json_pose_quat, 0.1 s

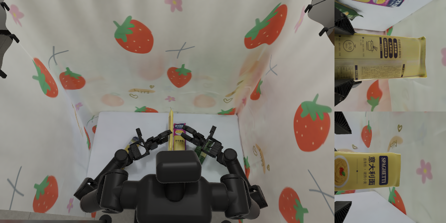R 424 -37 181, 50 87 0, 0 -1 -100, 108. L 392 14 179, 51 -86 1, 0 1 100, 75. Camera -83 27 1333, 48 1 -88, 4 -100 1
{"right": {"position": [0.424, -0.037, 0.181], "rotation": [0.682, -0.685, 0.181, -0.184], "gripper": 0.108}, "left": {"position": [0.392, 0.014, 0.179], "rotation": [0.686, 0.678, 0.187, 0.185], "gripper": 0.075}}

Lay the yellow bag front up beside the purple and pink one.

{"right": {"position": [0.426, -0.031, 0.181], "rotation": [0.681, -0.685, 0.181, -0.184]}, "left": {"position": [0.392, 0.014, 0.180], "gripper": 0.058}}
